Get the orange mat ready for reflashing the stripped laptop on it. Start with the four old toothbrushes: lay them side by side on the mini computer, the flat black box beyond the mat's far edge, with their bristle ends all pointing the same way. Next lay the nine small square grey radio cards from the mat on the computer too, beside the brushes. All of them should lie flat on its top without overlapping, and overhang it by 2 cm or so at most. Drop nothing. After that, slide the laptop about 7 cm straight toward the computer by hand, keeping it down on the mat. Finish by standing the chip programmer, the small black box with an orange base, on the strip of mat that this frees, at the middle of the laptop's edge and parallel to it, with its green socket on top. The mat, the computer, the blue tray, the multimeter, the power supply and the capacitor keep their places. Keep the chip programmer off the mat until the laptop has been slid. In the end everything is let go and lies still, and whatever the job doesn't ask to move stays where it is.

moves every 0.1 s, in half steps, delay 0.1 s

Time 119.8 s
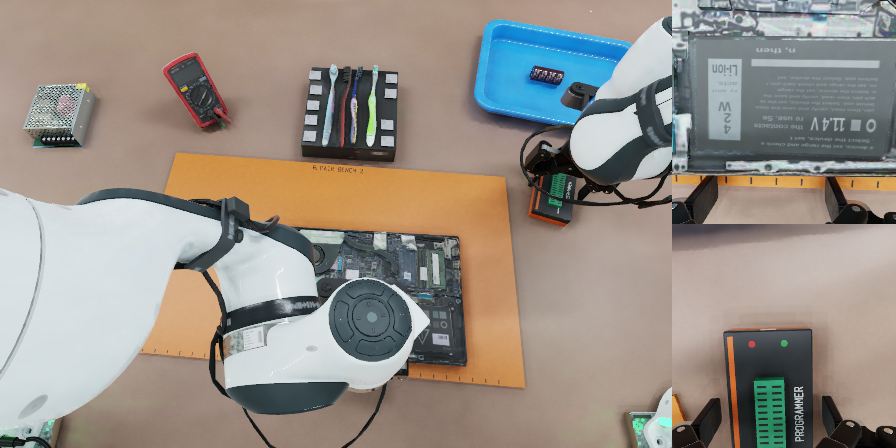C564 R600676351500600499594500467085e614517284 L506679271500600500600500494088e425529258

L494494500
L494494500
L494494500
L494496500
L492496500
L492498500
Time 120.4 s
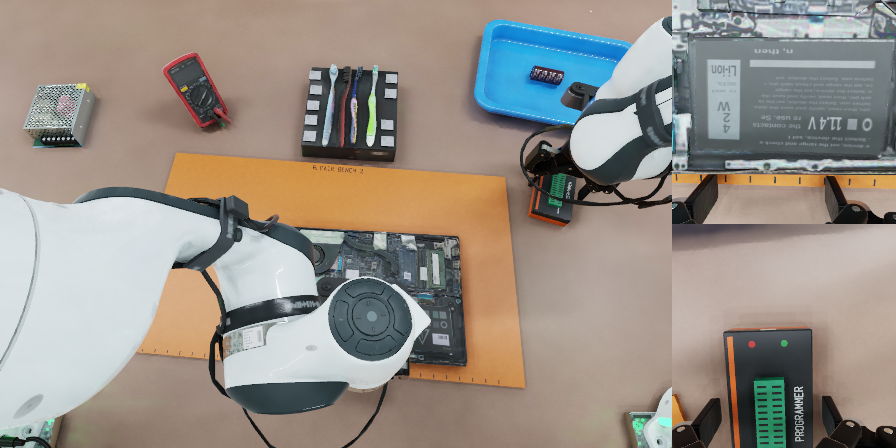C564 R600676351500600499594500467085e614517284 L506679271501600500600499494088e424529258

L494500500
hold
hold
hold
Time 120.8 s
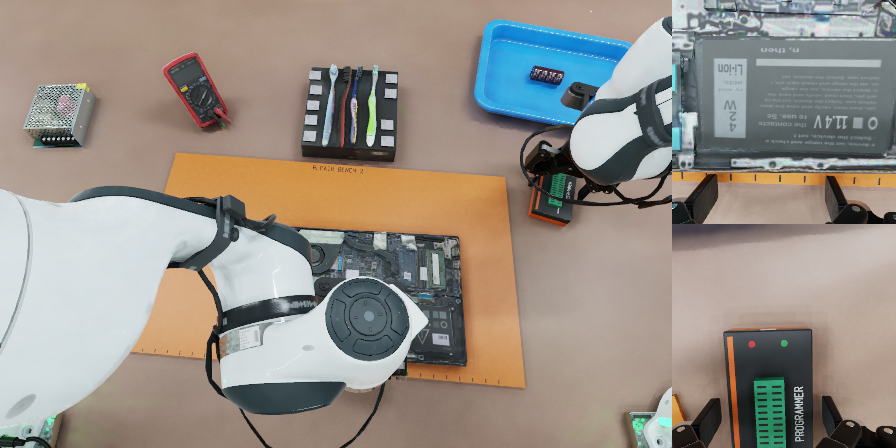C564 R600676351500600499594500467085e614517284 L505678271500600500600500494088e424529258

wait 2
L502500506
L502504512
L502506520
L504510526
L506512532
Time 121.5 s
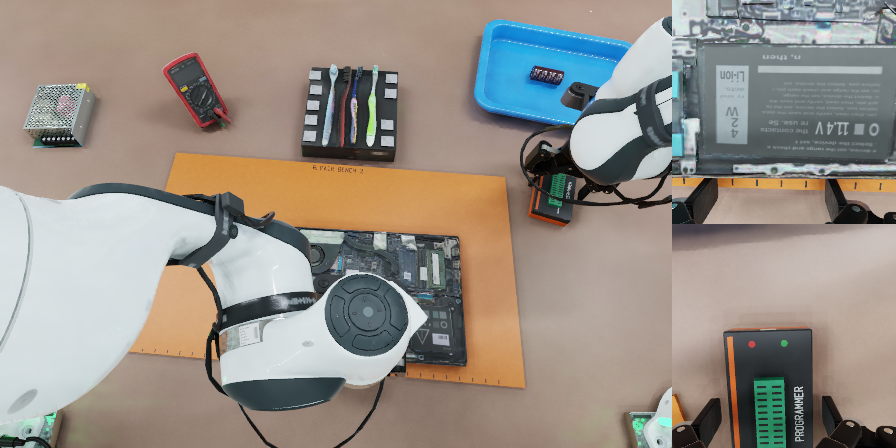C564 R600676351500600499594500467085e614517284 L505678273500600500600500494088e424528258

L508516538
L508518546
L510518558
L511518568
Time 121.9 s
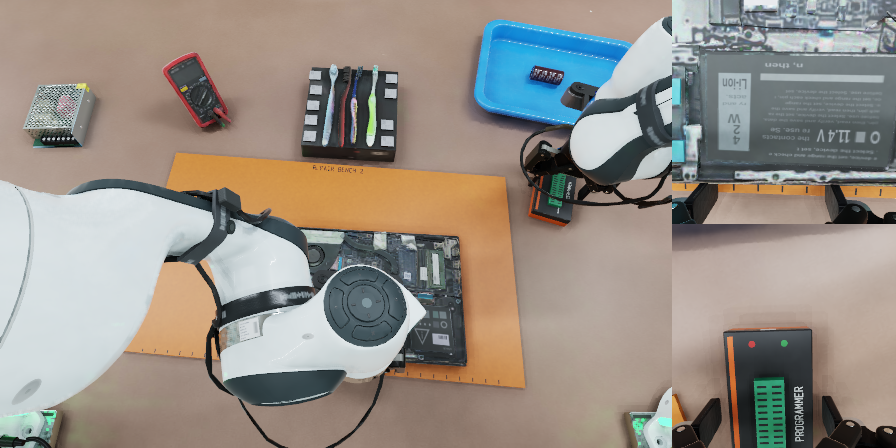C564 R600676351500600499594500467085e614517284 L505678273500600499600500495088e424528258

L511520578
L513520588
L513524596
L515526604
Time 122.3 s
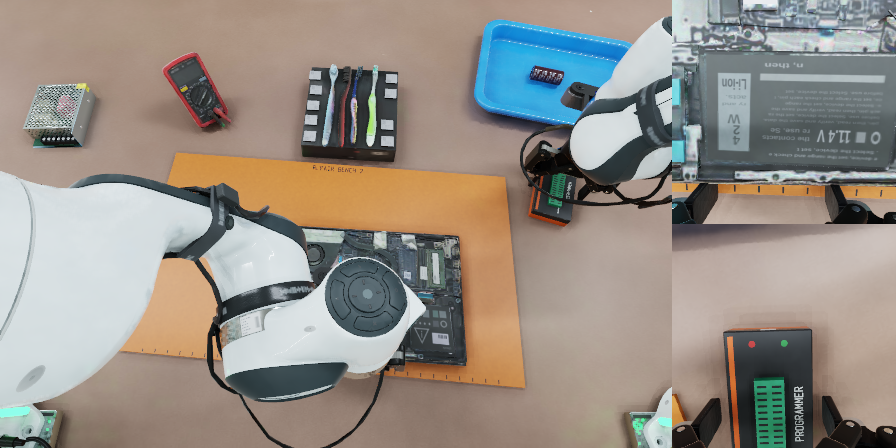C564 R600676351500600499594500467085e614517284 L505678274500600498600500494088e424529259

L517528608
L517528618506498500500e526532542
L519530626506498500500
L521532628508498498500
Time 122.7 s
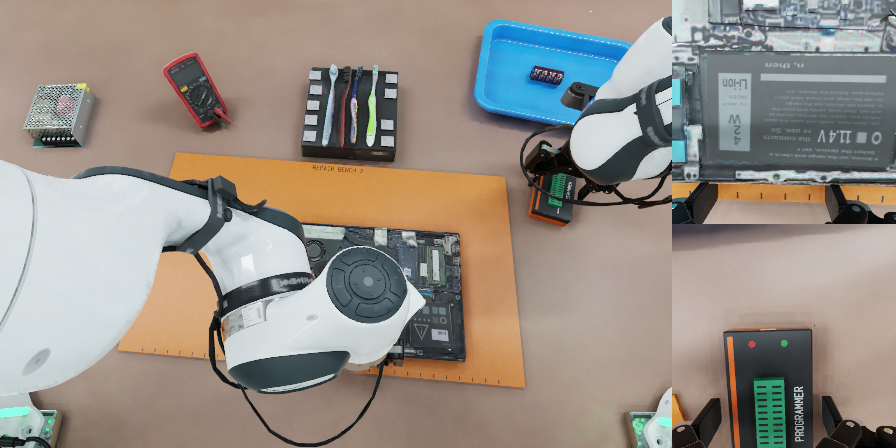C564 R600676351500600499594500467085e614517284 L504678277499600497600501493088e424529260

L521536624508498498500
L521540622508498498500e532542544
L523540630508498498500
L523542634510498498500
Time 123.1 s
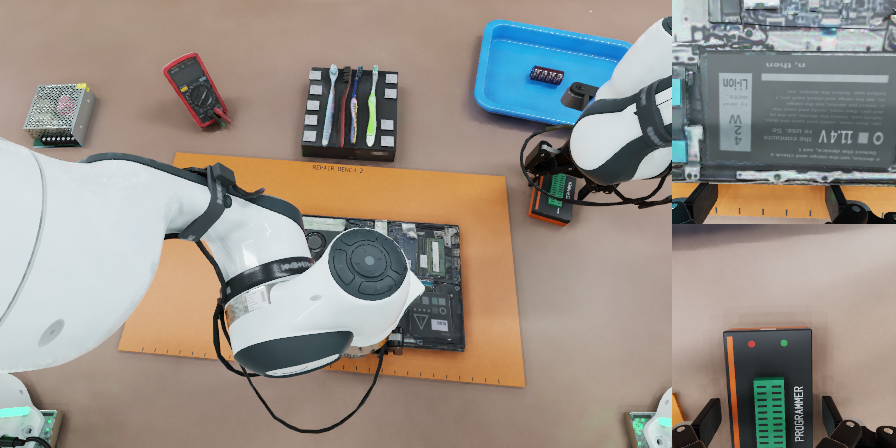C564 R600676350500600499594500467085e614517284 L505678280499600496600501493088e424529262

L523542626510496498500
L521540620510496498500e532542544
L523540624510496498500e532544546
L523538628510496498500e530542546
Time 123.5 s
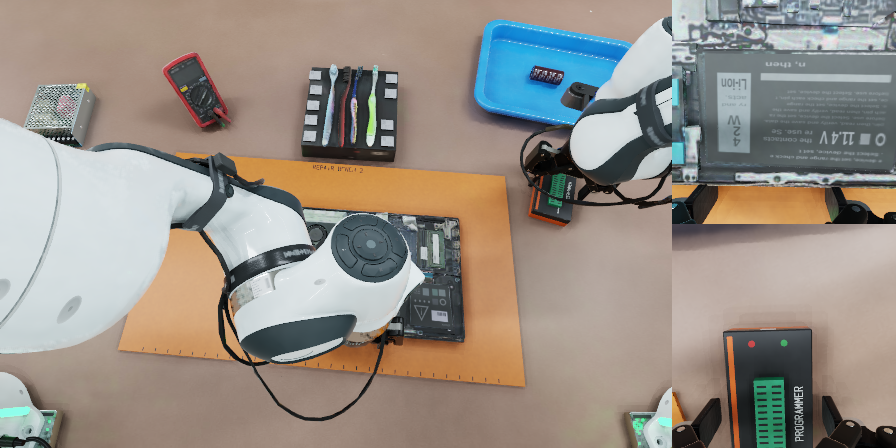C564 R600676350500600499594500467085e614517284 L505679282499600495600501493088e425530263

L523538634510496498500
L523540632510496498500e532546548
L523540630512498498500e532546548
L521540620512498498500
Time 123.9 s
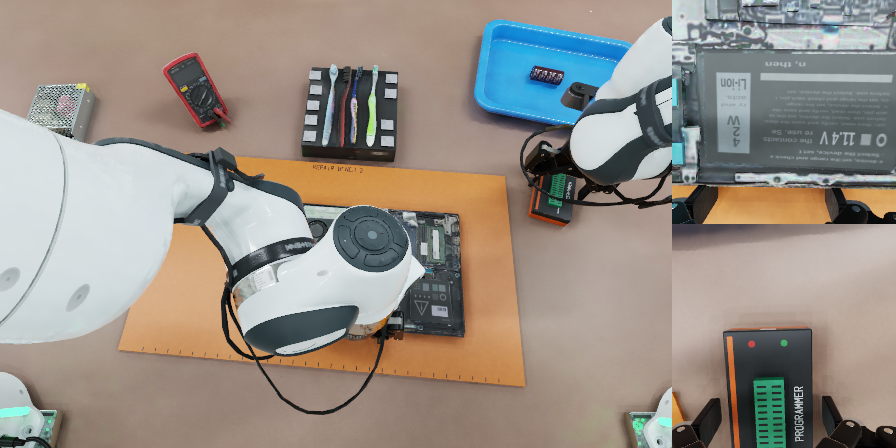C564 R600676350500600499594500467085e614517284 L505679286499600495600501493088e425531264

L519540604512498498500
L517540590510498498500
L500500500500500500500
hold
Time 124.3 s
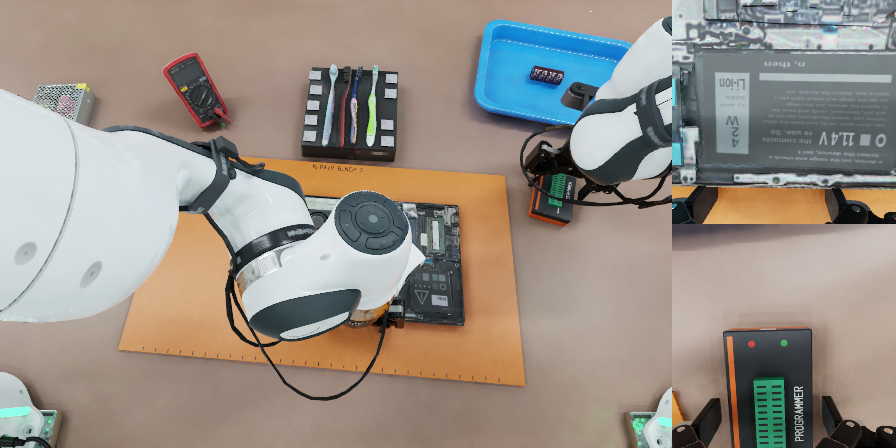C564 R600676350500600499594500467085e614517284 L505679289499600495600501493088e425531266

hold
hold
hold
L498500504e500500498
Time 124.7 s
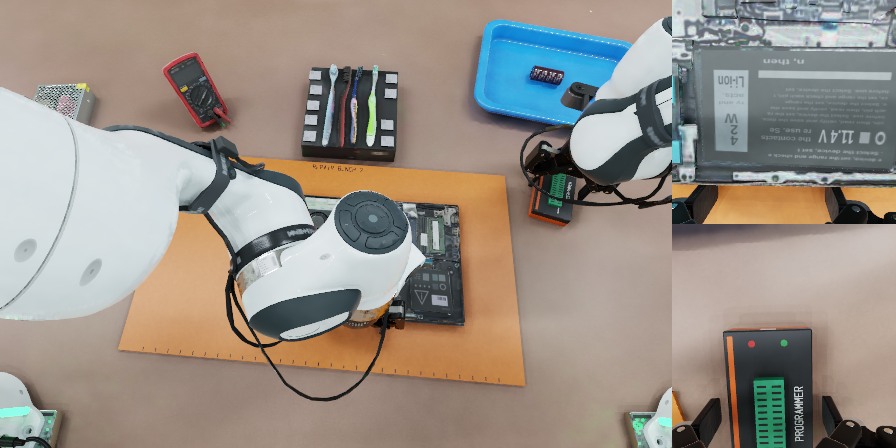C564 R600676350500600499594500467085e614517284 L506679288499600495600501493088e425531266

L498500504e502500494
hold
hold
hold
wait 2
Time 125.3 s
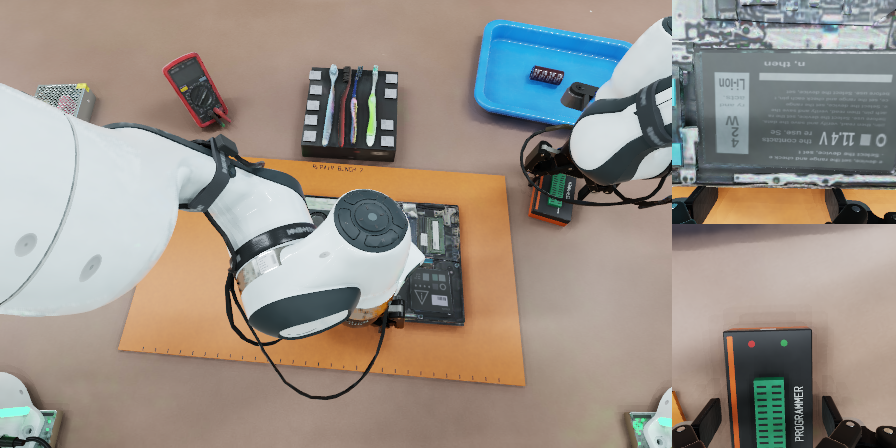C564 R600676350500600499594500467085e614517284 L505679289499600495600501493088e425531267

R500500500502500500460 L500500498
R500498500502500500460 L500498496
R500498500502500500460 L500494490
R500496502502500500460 L500488484
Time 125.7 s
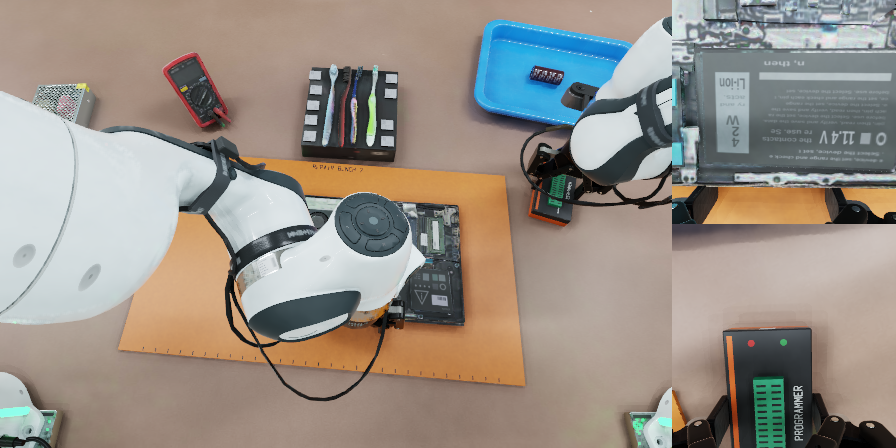C564 R600676350500600499594500467067e614517283 L505679289499600496600501492088e425531265

R498490502502500500460 L500482484
R498482504502500500460 L500478486
R498452504502500500460 L498448490
R496422502 L498422494
